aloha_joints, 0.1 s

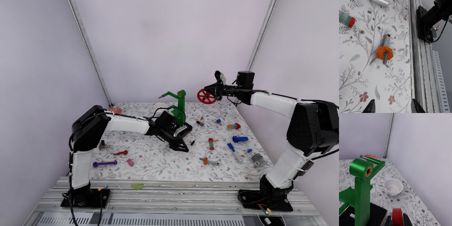R joints 12 99 79 5 -53 -24, 450 -191 327, 46 88 -14, 88 -42 21, 12. L joints -52 118 78 -11 45 2, 204 -66 111, -28 -79 -54, -86 -5 52, 38. Camera -176 4 666, 77 2 -64, 1 -100 -2
[-0.911, 2.057, 1.360, -0.188, 0.787, 0.027, 0.40, 0.201, 1.723, 1.376, 0.087, -0.929, -0.412, 0.12]

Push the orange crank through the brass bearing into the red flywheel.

[-0.944, 2.101, 1.275, 0.077, 0.728, 0.060, 0.40, 0.235, 1.795, 1.552, -0.066, -0.814, -0.337, 0.00]
